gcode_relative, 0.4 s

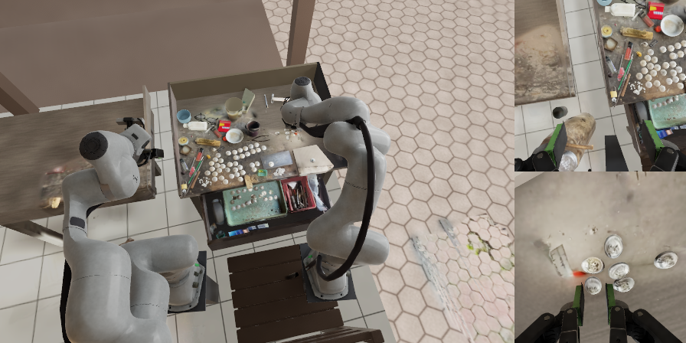R 696 -258 16, 0 0 -100, 24 97 0, 29. L 344 360 384, 46 0 -89, 0 -100 0, 88. Camera -196 -5 1238, 47 -3 -88, -7 -100 0

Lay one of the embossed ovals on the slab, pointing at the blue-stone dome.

T1 G91 G1 X0.0 Y0.2 Z-0.4 A0.0 B0.0 C0.0 S28.3
